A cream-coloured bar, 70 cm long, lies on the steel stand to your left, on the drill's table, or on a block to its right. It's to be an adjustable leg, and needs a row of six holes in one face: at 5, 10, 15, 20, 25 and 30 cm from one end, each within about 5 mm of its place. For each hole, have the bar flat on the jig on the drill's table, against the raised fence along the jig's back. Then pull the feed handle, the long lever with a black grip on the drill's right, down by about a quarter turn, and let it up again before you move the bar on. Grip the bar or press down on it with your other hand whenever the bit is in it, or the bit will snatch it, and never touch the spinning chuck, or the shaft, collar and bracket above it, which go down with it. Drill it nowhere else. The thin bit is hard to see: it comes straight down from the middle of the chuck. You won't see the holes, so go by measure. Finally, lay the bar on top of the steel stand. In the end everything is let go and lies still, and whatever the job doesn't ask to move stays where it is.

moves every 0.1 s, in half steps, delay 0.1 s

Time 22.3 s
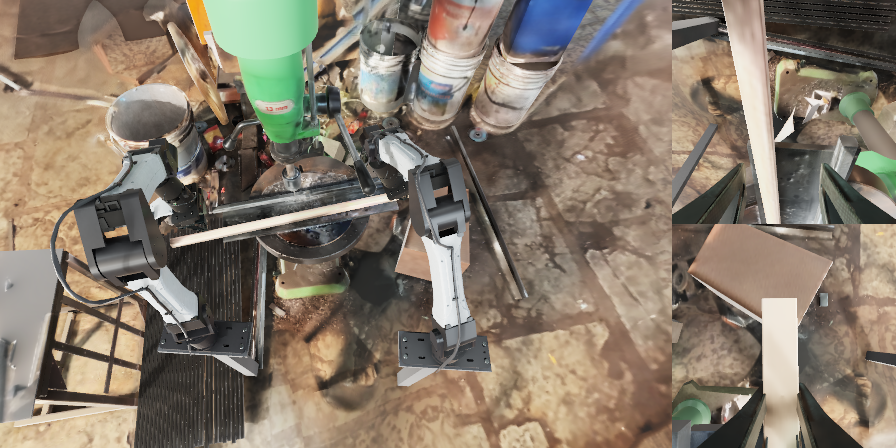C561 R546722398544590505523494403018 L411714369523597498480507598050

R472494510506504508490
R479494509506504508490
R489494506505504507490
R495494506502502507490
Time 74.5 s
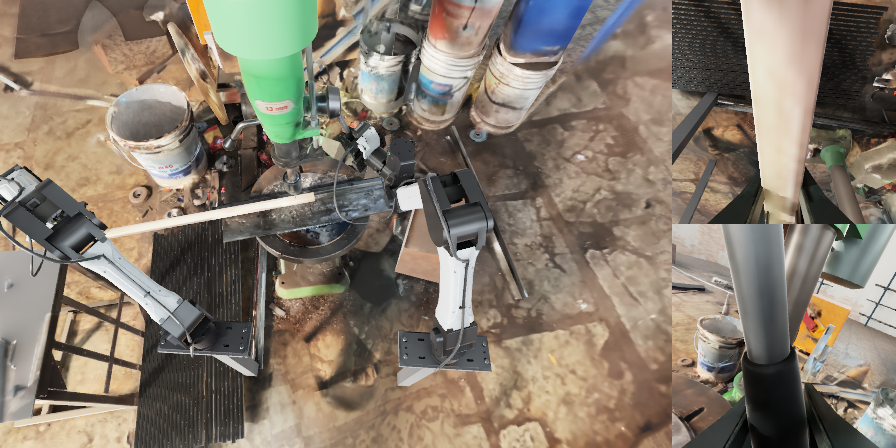C561 R502684417432500573569468565027 L337728363524597499479506598019

R519512368449490498490
R520494358445490503490
R520478358444490507490
R519456363444492510490
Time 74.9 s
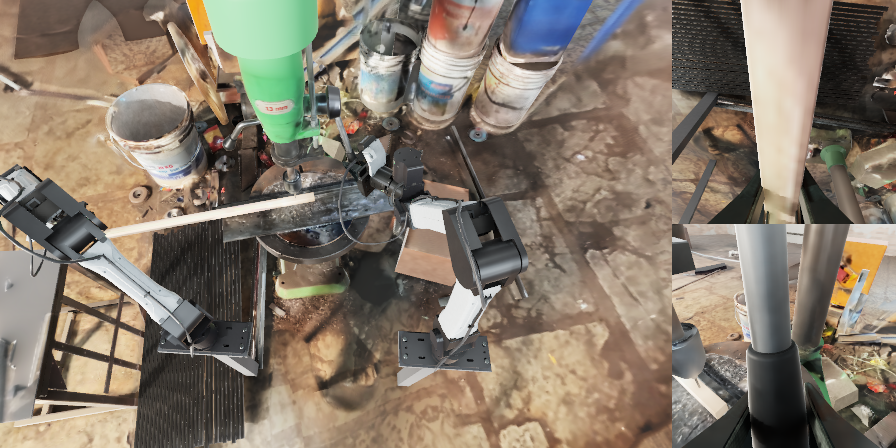C561 R504685396430526567568496573028 L337728363524597499479506598019

R518442370444494512490
R514426383447498512490
R513416397447500512490
R511414417451502511490
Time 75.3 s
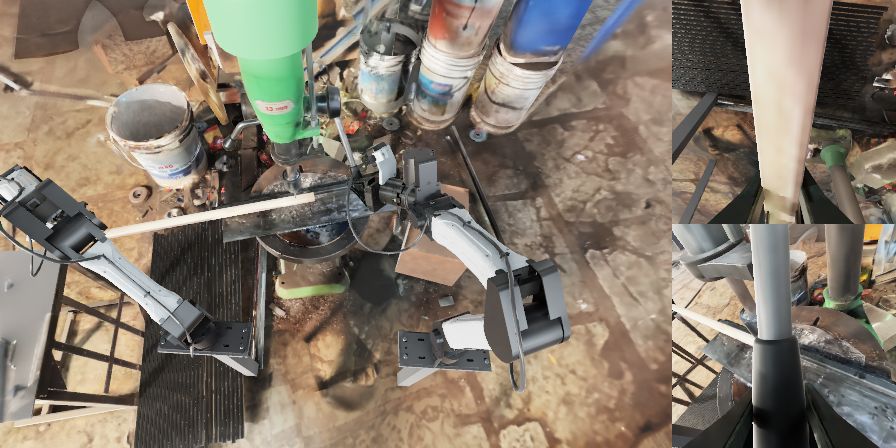C561 R507675374429546553568529567028 L337728363524597499479506598019

R509410431455502512490
R508414448462502510490
R506416460465502510490
R504428471475502507490
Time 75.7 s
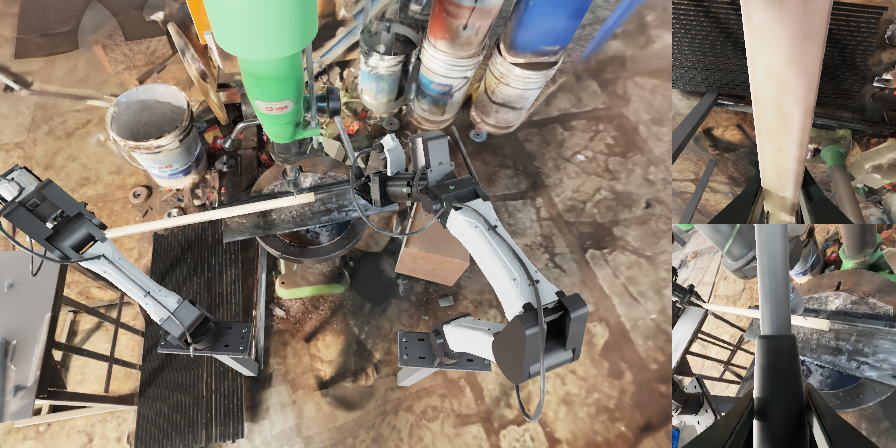C561 R508662363429558540570550551028 L337728363524597499479506598019

R503442481482500506490
R502466491493498505490
R501480496499496504490
R501490498503494503490 L511498494
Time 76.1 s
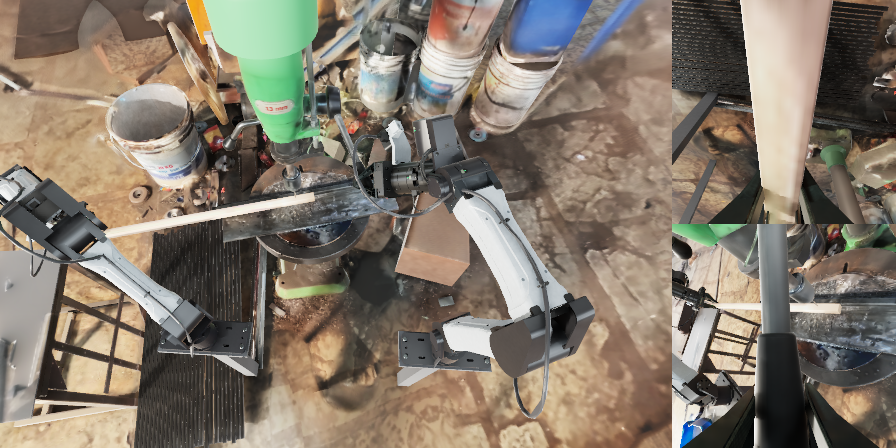C561 R508654360429562535571557542027 L337728363524597499479506598019

R501490498503494503490 L522498487500502500490
R501492498503494503490 L541498477498504499490
R501492498503494503490 L556500472
R500492497503494503490 L568500477498506499490
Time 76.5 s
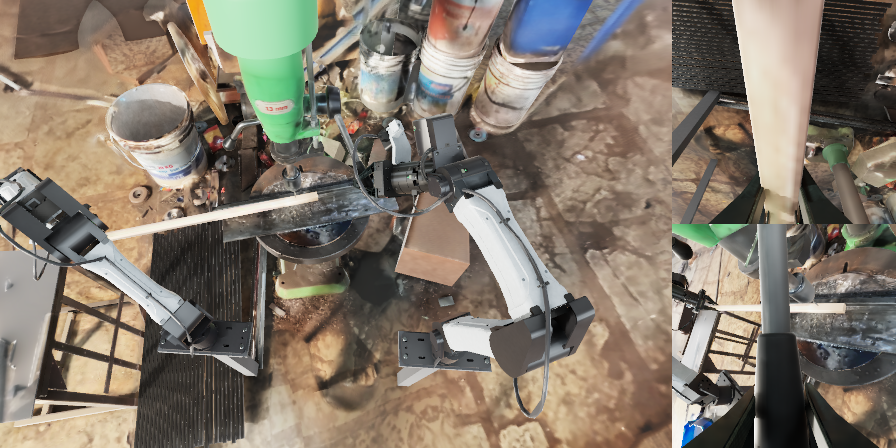C561 R508654360429562535571557541027 L341727361524597500478506597018

R500494497505494504490 L576502486498508499490
R500494497505494504490 L582506500498510499490
R500494497503494503490 L588510505497512497490
R500494497504494501490 L587512507498512496490
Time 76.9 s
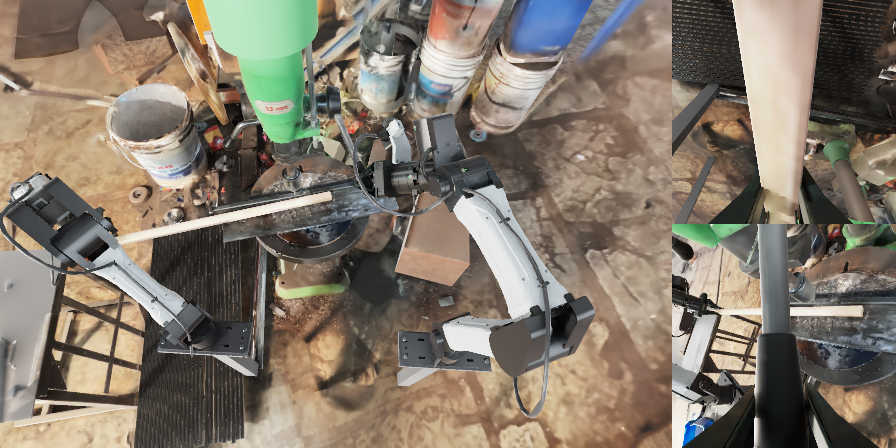C561 R508654360429562534570558541027 L353726358522598501477504597019

R498494499504494501490 L584512507498510496490
R498496499504494501490 L574512506498508496490
R498496499504496501490 L564512505497508495490
R498496499506496500490 L549514505497508495490
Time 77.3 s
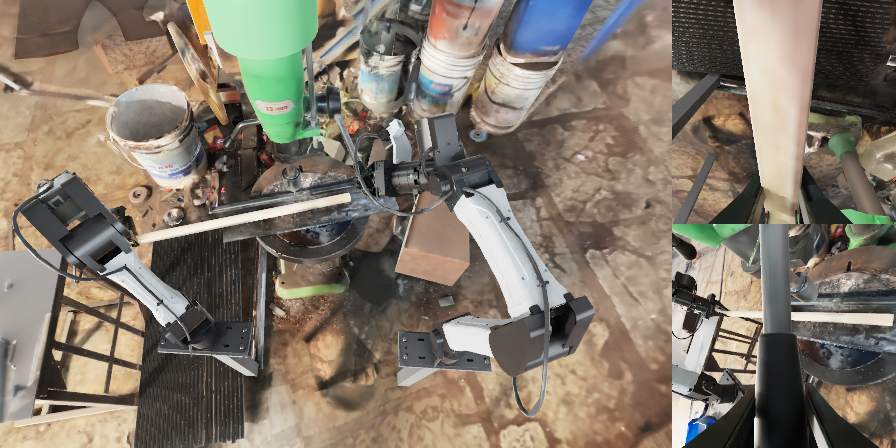C561 R508654360428561533569559542027 L365726359522598500478505597019

L536514505497508495490
L524514503497508495490
L517512502498508496490
L513512501498508496490
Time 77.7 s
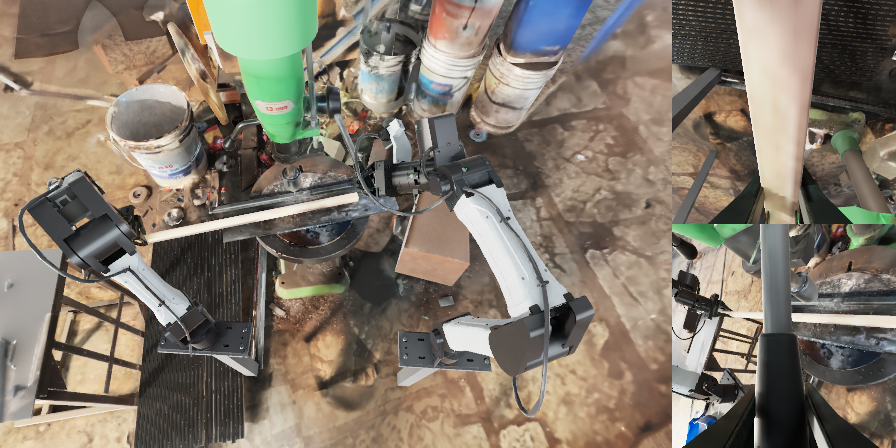C561 R508654360428561533569559542027 L369726360522598499478506597019

L511512499498508496490
L510514501500508494490
L510514501500508494490
L510514501498508496490
L510512501498508496490
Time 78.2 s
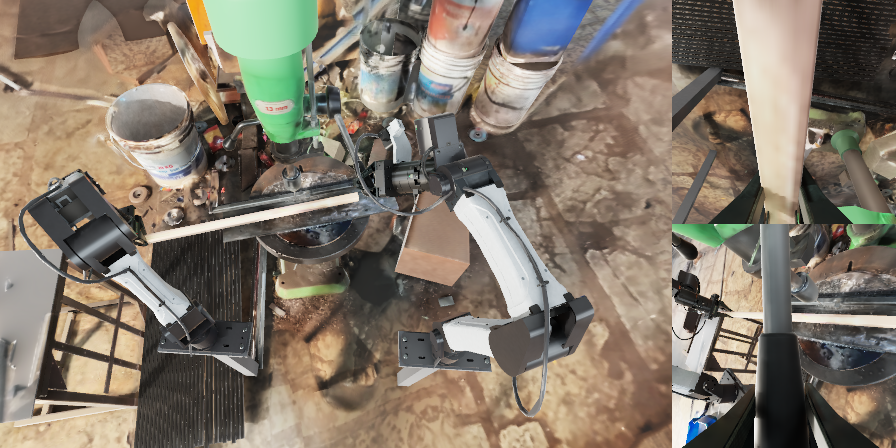C561 R508654360428561533569559542027 L370726359522598500478505597019

L508512499498506496490
L504512498498506496490
L503510497498506496490
L503510497498506496490
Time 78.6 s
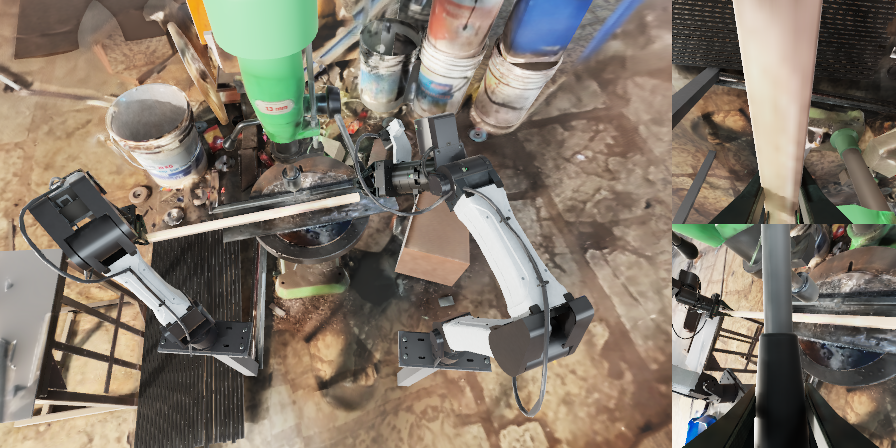C561 R508654360428561533569559542027 L370726360522598500479505598019

L503508497497504497490
L501506498
hold
hold
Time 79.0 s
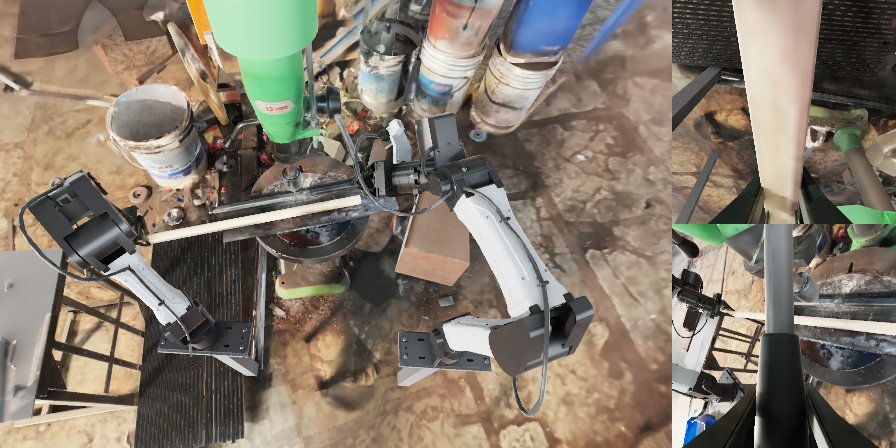C561 R508654360428560533569558544027 L370727360523597499480506598019

hold
hold
hold
R503500500500502500533 L498498499500500500532
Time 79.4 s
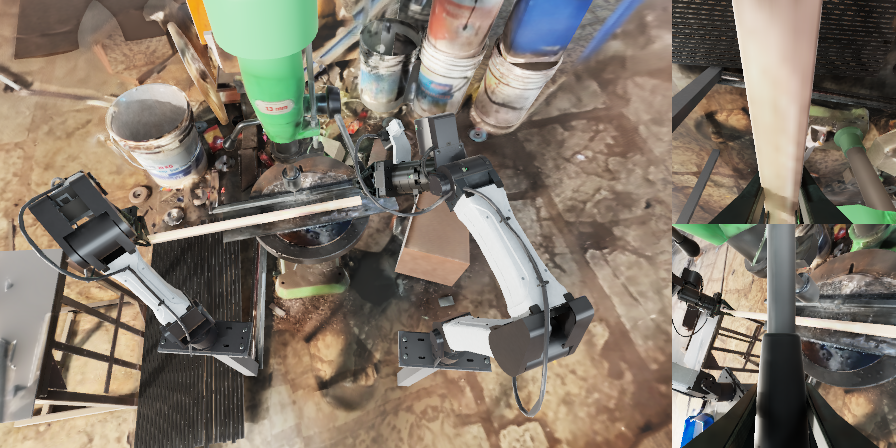C561 R508654360427560533568558545027 L371727360524597499481506598019

R503500500498502499533 L498498499500500500532
R503504500494504500526 L496498502500498503523
R502512504485508503500 L490500502500494506500
R500514506482510503500 L489500501499494504500
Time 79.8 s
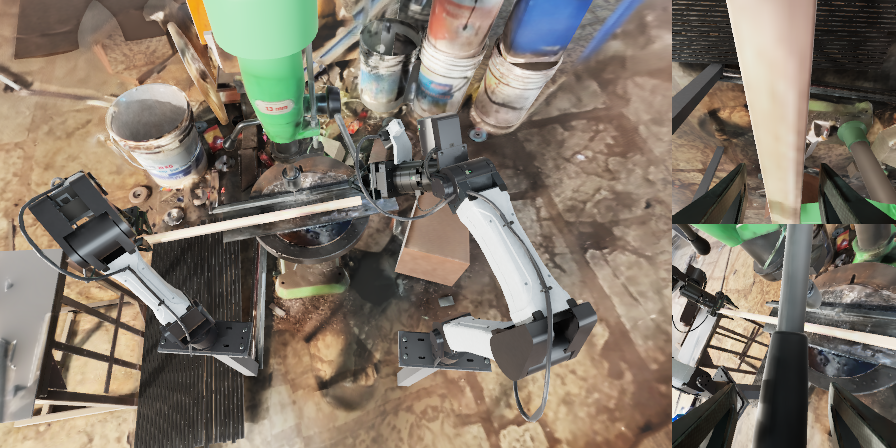C561 R508652359427559535567553551059 L372727360526597499484506599049

R499514504482510503500 L491500498499494504500
R499512504485508503500 L491500498499494504500
R500506503490506502500 L493500499497494503500
R502502501494504500500 L494500498
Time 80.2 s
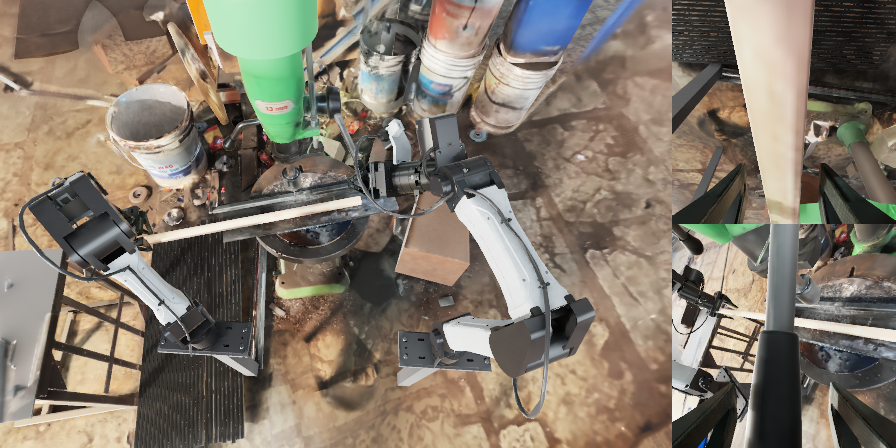C561 R508653360427560533568556547060 L372727360526597499483506598049

R512486495496504502500 L509484502
R525472490497502500500 L526468507
R551446484499502502500 L566460518
R567424478502498504500 L598454527
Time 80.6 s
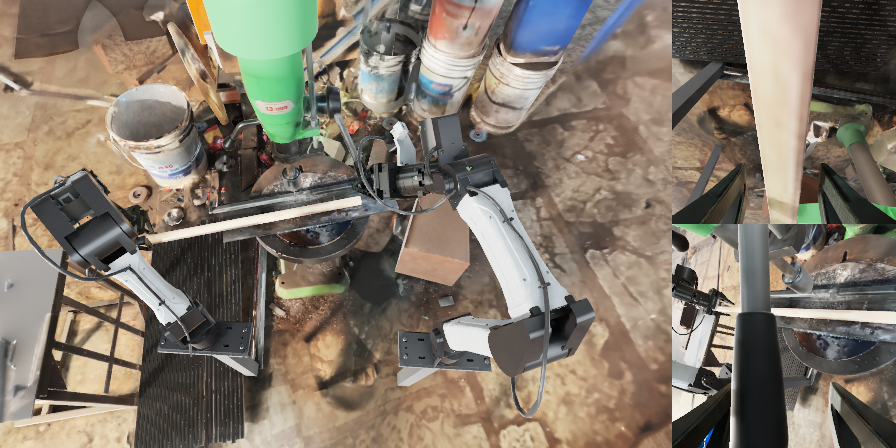C561 R512654358430564531571559538060 L374726361525597498482507598049

R582438481509494505500 L625472524
R588458487516488506500 L637494513497494497500
R577478490520484504500 L639506507494490495500
R561482494524480505500 L636506512494488495500
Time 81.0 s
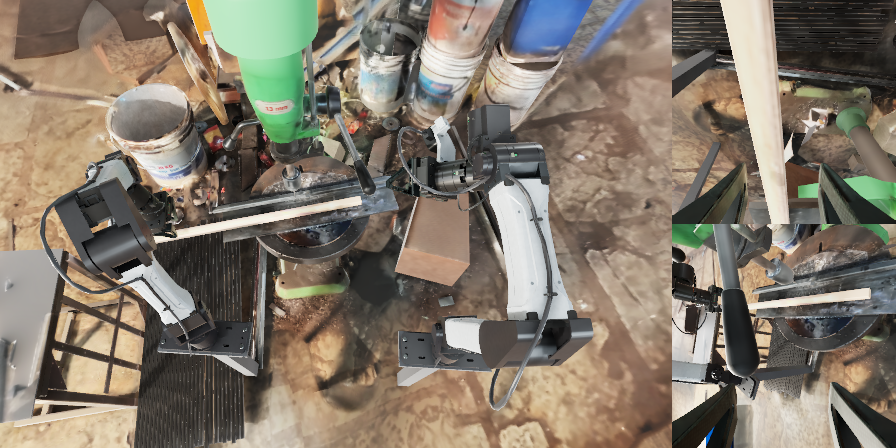C561 R529648354432566531573563528060 L393720367522598499486504599049

R538480496526480504500 L633506512497488495500
R526478501527482502500 L633508512495488496500
R509478502524484503500 L615512505494488495500
R500478503520486501500 L597516502494486495500
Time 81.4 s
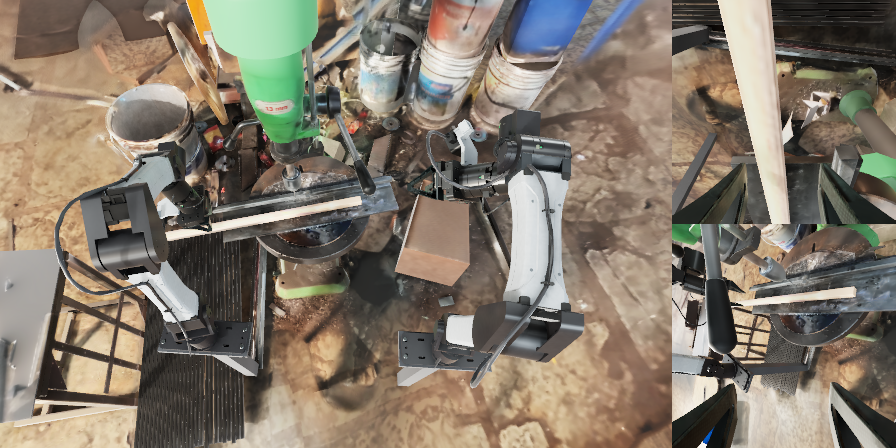C561 R537649353430564530571562532060 L414720372521598499486504599049

R494480500517488502500 L566526494494486495500
R496482502514492502500 L552536489491490495500
R496482502511494502500 L534538482490492496500
R496484502510494504500 L525540480487496497500
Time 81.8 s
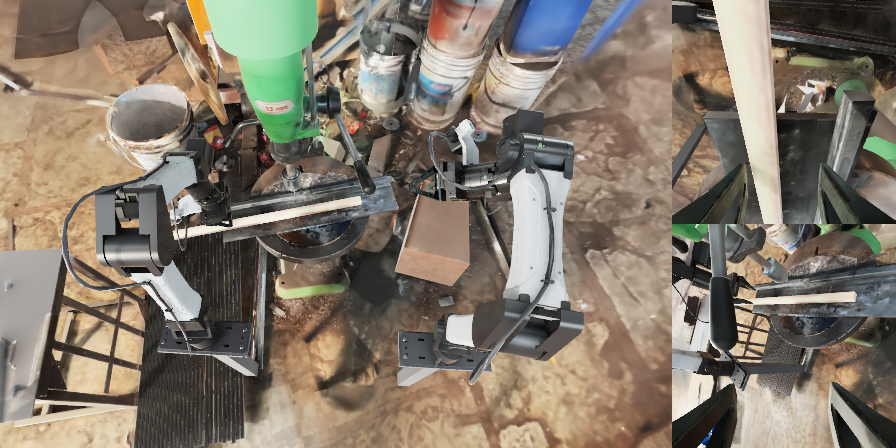C561 R537648353429564531570561536060 L425721376521598503482501598049

R494486500509496502500 L517536475487496497500
R496492499506496502500 L511532475487498497500
R498494499 L507528474489500498500
R500496500 L508526475489502498500
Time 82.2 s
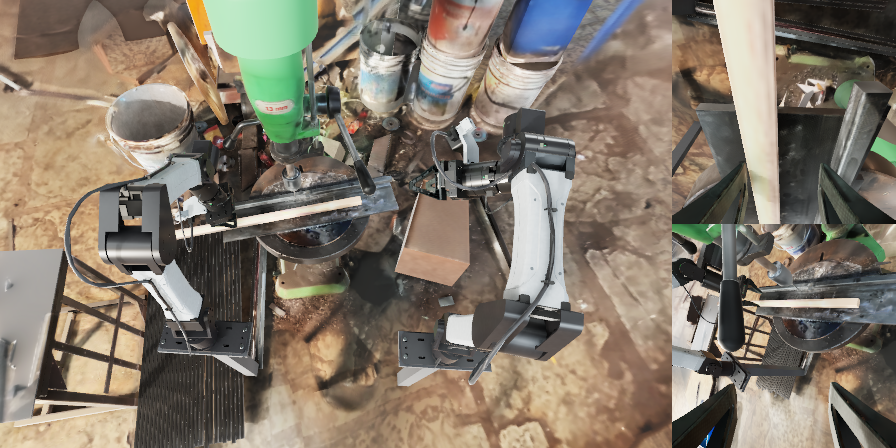C561 R537647354428562531569560540060 L427722376522598503480502598049

L508526475489502498500
L508526475489502498500
L504520480491502498500
L504510490
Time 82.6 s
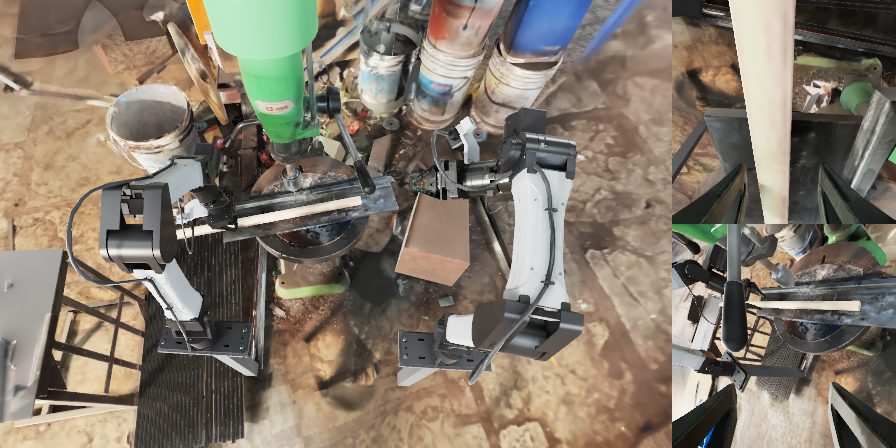C561 R537646354427561532568560541060 L427725374522598499480505598049

L503504497
hold
hold
hold
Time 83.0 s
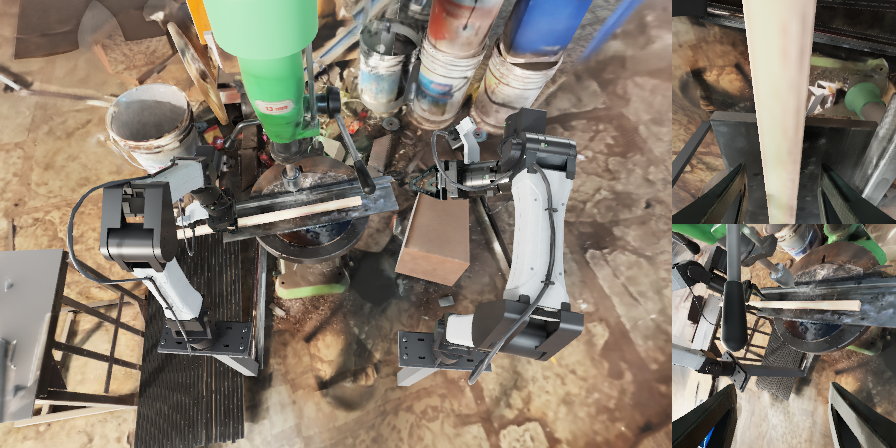C561 R537646353427561532568560541060 L428726373522597498481506598049

hold
L498500499500500500460
L498500499500500500460
L500500500500500500472
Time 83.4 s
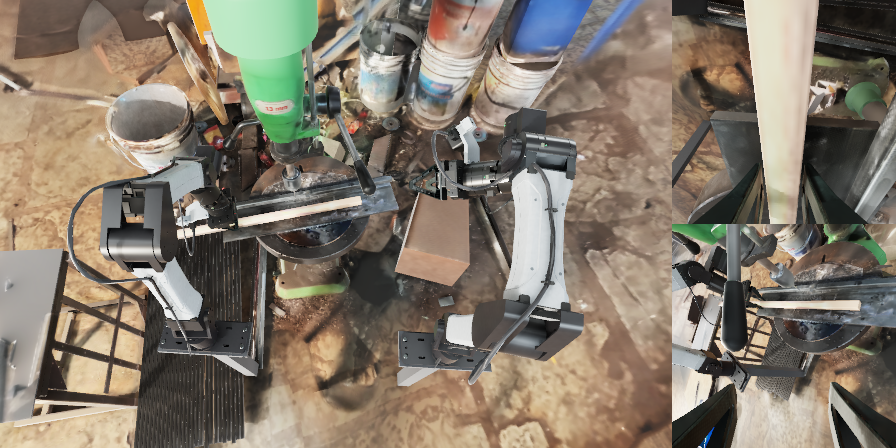C561 R537646353427561532568560541060 L428726373523597498481506598024

L498500499500500500482
L498500499500500500482
L500500497500500500482
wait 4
L491484492
L482470487
L452460482
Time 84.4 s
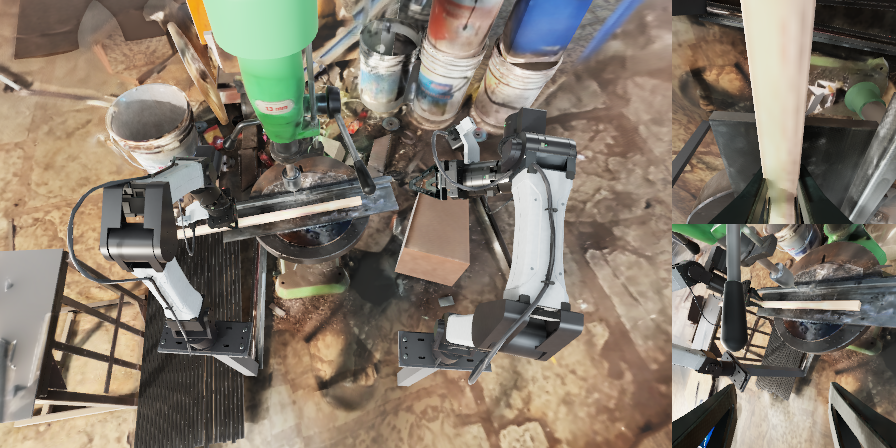C561 R537646353427561531568560541060 L428726373523597498481506598019

L422450477
L389448481510500501490
L373444491516504503490
L366446493520508504490
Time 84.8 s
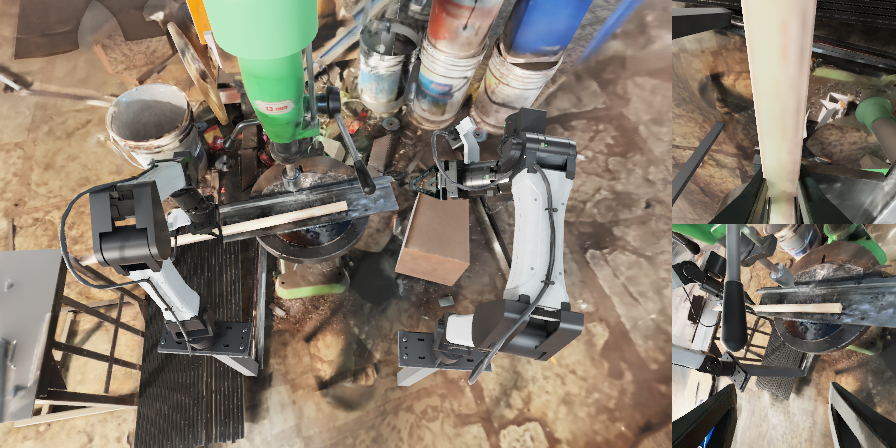C561 R537646353427561531568560541060 L415725365525596491477515596019

L368444494520512504490
L365442502523512504490
L362442507523510507490
L355450512522500508490
